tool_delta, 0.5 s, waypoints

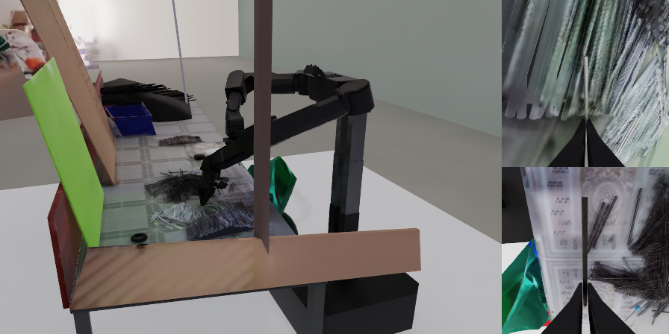R -72 660 1934, 0 100 0, -96 0 -28, 5. L -201 777 1683, -21 85 -49, -62 -50 -61, 1. Camera 795, 0 34 94, 100 0 0

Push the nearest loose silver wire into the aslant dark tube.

R500500500500500500495 L502513475500498499499
